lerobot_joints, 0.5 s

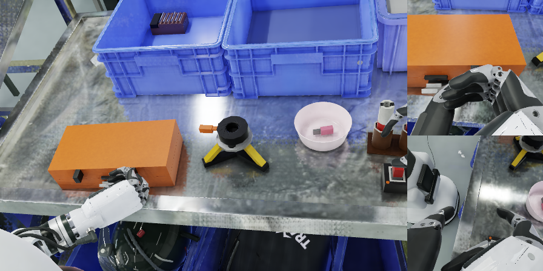R joints -63 -76 52 -86 -35 9 52, 450 -322 177, -7 70 -71, 100 10 0, 51, tips 14 91 191, 13 168 202, -3 112 149, -21 118 147, -39 122 154. L joints -86 59 -124 -113 -99 28 -1, 501 154 61, 83 -1 -56, -1 -100 0, 12, tips 74 116 178, 66 155 184, 66 116 142, 83 113 134, 100 129 128. Camera 3 -176 721, 66 21 -72, 10 -98 -19
{"right_j1.pos": -63.3, "right_j2.pos": -75.7, "right_j3.pos": 51.9, "right_j4.pos": -85.8, "right_j5.pos": -35.5, "right_j6.pos": 8.9, "right_j7.pos": 51.6, "right_grip.pos": 51, "right_thumb_x.pos": 14.0, "right_thumb_y.pos": 91.1, "right_thumb_z.pos": 191.2, "right_index_x.pos": 13.1, "right_index_y.pos": 168.2, "right_index_z.pos": 201.7, "right_middle_x.pos": -3.2, "right_middle_y.pos": 112.5, "right_middle_z.pos": 148.6, "right_ring_x.pos": -20.8, "right_ring_y.pos": 117.6, "right_ring_z.pos": 146.8, "right_little_x.pos": -39.5, "right_little_y.pos": 122.3, "right_little_z.pos": 153.6, "left_j1.pos": -85.8, "left_j2.pos": 58.6, "left_j3.pos": -124.0, "left_j4.pos": -112.7, "left_j5.pos": -99.3, "left_j6.pos": 28.1, "left_j7.pos": -1.5, "left_grip.pos": 12, "left_thumb_x.pos": 74.2, "left_thumb_y.pos": 115.9, "left_thumb_z.pos": 178.3, "left_index_x.pos": 66.5, "left_index_y.pos": 155.2, "left_index_z.pos": 183.7, "left_middle_x.pos": 65.8, "left_middle_y.pos": 116.3, "left_middle_z.pos": 142.4, "left_ring_x.pos": 82.9, "left_ring_y.pos": 113.2, "left_ring_z.pos": 133.9, "left_little_x.pos": 99.6, "left_little_y.pos": 129.2, "left_little_z.pos": 127.5}

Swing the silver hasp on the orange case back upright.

{"right_j1.pos": -63.3, "right_j2.pos": -75.7, "right_j3.pos": 51.9, "right_j4.pos": -85.8, "right_j5.pos": -35.5, "right_j6.pos": 8.9, "right_j7.pos": 51.6, "right_grip.pos": 57, "right_thumb_x.pos": 14.0, "right_thumb_y.pos": 91.4, "right_thumb_z.pos": 191.2, "right_index_x.pos": 13.0, "right_index_y.pos": 168.0, "right_index_z.pos": 201.7, "right_middle_x.pos": -3.2, "right_middle_y.pos": 112.5, "right_middle_z.pos": 148.6, "right_ring_x.pos": -20.8, "right_ring_y.pos": 117.6, "right_ring_z.pos": 146.8, "right_little_x.pos": -39.5, "right_little_y.pos": 122.3, "right_little_z.pos": 153.6, "left_j1.pos": -85.7, "left_j2.pos": 58.8, "left_j3.pos": -124.0, "left_j4.pos": -112.8, "left_j5.pos": -99.5, "left_j6.pos": 28.1, "left_j7.pos": -1.6, "left_grip.pos": 32, "left_thumb_x.pos": 74.2, "left_thumb_y.pos": 111.6, "left_thumb_z.pos": 179.7, "left_index_x.pos": 66.7, "left_index_y.pos": 160.8, "left_index_z.pos": 185.4, "left_middle_x.pos": 65.7, "left_middle_y.pos": 116.3, "left_middle_z.pos": 142.4, "left_ring_x.pos": 82.9, "left_ring_y.pos": 113.2, "left_ring_z.pos": 133.9, "left_little_x.pos": 99.6, "left_little_y.pos": 129.2, "left_little_z.pos": 127.5}
